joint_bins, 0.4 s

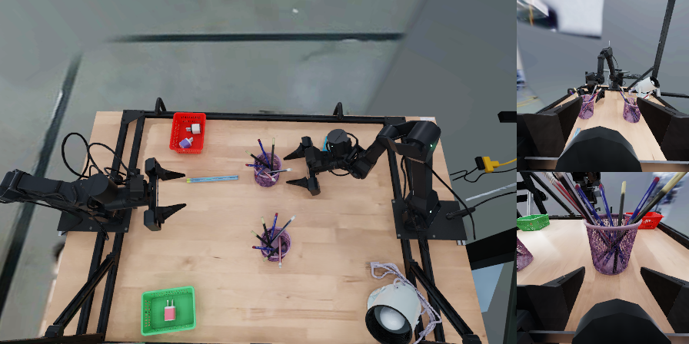R joints -36 117 31 60 -40 -16, 154 -79 42, -9 94 -34, 100 9 -3, 80. L joints -7 4 1 6 -17 -1, 15 218 208, 14 -99 6, -99 -14 3, 80. Camera -292 24 1036, 40 -1 -92, 2 -100 2

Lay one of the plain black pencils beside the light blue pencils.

145 131 153 111 143 136 255 128 128 128 128 128 128 255
